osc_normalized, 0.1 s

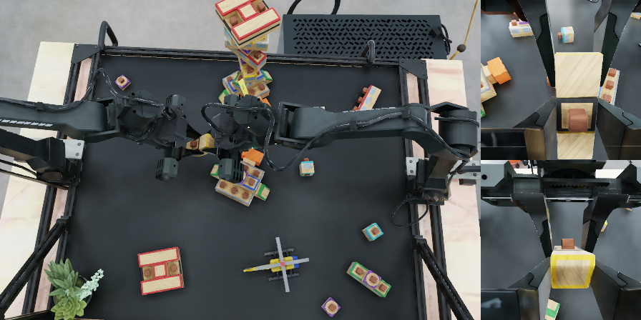R 47 75 159, 1 82 -57, 100 -1 0, 31. L 47 99 138, -1 -81 -58, -100 1 0, 31. Camera -223 -13 959, 28 2 -96, 5 -100 0

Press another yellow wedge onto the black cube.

[-0.002, 0.004, -0.008, 0.000, 0.000, 0.000, 1.00, 0.000, 0.000, 0.000, 0.000, 0.000, 0.000, 1.00]
